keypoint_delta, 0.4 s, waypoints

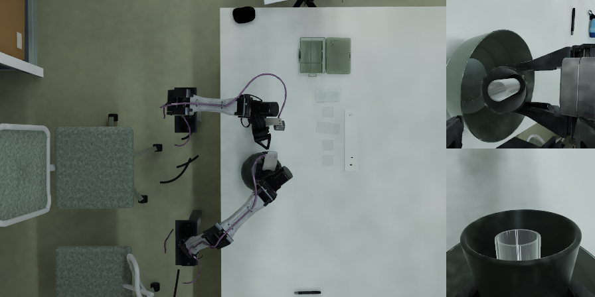R 173 1837 -103, 0 86 51, 100 5 -9, 42. L 165 1760 -11, 34 56 -76, 2 -81 -59, 67. Camera 1987, -1 100 -2, 100 1 0

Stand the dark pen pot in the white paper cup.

R506488503501484521493479532 L500500500500496497500503503
